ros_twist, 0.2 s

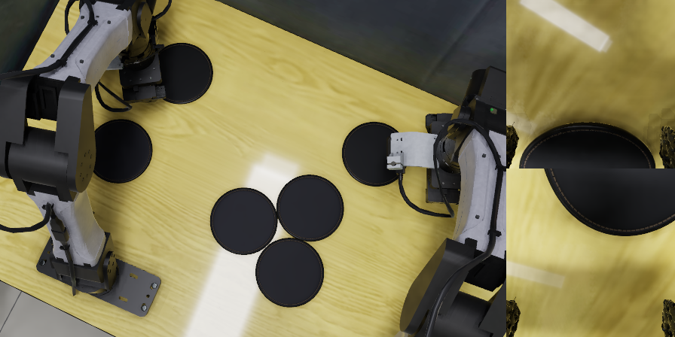R 379 -211 52, 2 -1 -100, 94 35 2, 94. L 344 303 24, 0 0 -100, 85 53 0, 94. Camera 62 -20 1059, 19 8 -98, 40 -92 0

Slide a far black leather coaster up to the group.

right_twist: {linear: {x: 0.000, y: 0.000, z: 0.000}, angular: {x: 0.00, y: 0.00, z: 0.00}}
right_gripper: {position: 0.094}
left_twist: {linear: {x: 0.002, y: -0.007, z: -0.022}, angular: {x: 0.00, y: 0.00, z: 0.00}}
left_gripper: {position: 0.094}
